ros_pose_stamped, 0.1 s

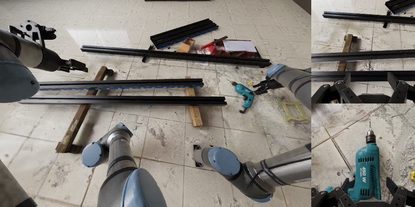R 504 -771 74, 19 30 -93, 76 -65 -6, 87. L 373 392 412, 47 1 -88, 2 -100 0, 88. Camera 57 2 752, 41 3 -91, 4 -100 -2
right_pose: {position: {x: 0.5039, y: -0.7709, z: 0.0738}, orientation: {x: -0.894, y: -0.409, z: -0.151, w: 0.100}}
right_gripper: {position: 0.0871}
left_pose: {position: {x: 0.3727, y: 0.3918, z: 0.4118}, orientation: {x: -0.970, y: -0.008, z: -0.244, w: 0.001}}
left_gripper: {position: 0.0876}

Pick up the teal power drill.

right_pose: {position: {x: 0.5086, y: -0.7629, z: 0.0498}, orientation: {x: -0.895, y: -0.408, z: -0.150, w: 0.102}}
